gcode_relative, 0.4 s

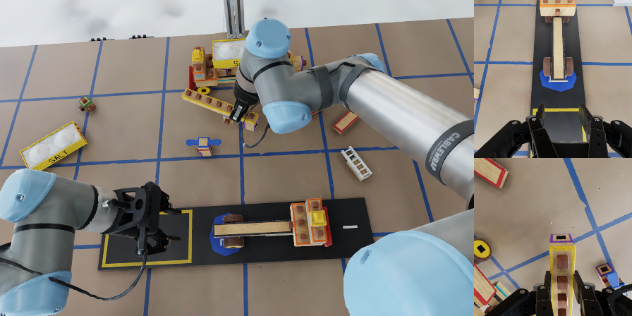R 636 -8 101, 13 21 -97, -89 45 -2, 31. L 330 142 142, 1 -48 -88, -100 -1 0, 54. Camera 197 -27 807, 40 4 -92, -3 -100 -6

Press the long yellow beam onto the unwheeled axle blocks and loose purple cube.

T1 G91 G1 X-61.7 Y-5.5 Z6.9 A0.2 B-0.4 C-10.5 S0.0
T2 G91 G1 X0.0 Y0.0 Z0.0 A0.0 B0.0 C0.0 S53.8
